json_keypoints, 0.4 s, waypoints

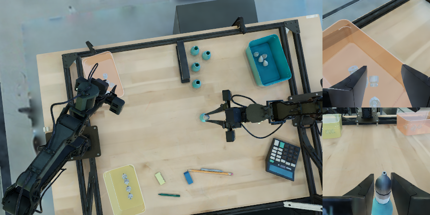R 27 -48 100, 8 92 -38, 100 -8 1, 19. L 202 306 103, 56 -43 -71, -62 -79 -2, 39. Camera 34 131 1009, 6 -1 -100, -15 -99 0
{"right": {"points": [17.9, -159.0, 145.1, 8.0, -46.8, 99.5, 46.6, -50.0, 99.8]}, "left": {"points": [134.6, 357.3, 187.9, 183.9, 282.6, 102.6, 220.6, 329.2, 103.7]}}

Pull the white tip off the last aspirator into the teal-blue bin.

{"right": {"points": [22.3, -186.3, 140.6, 20.3, -74.5, 95.4, 45.9, -76.9, 95.5]}, "left": {"points": [134.6, 357.2, 187.9, 183.6, 282.3, 102.5, 220.7, 329.3, 103.6]}}
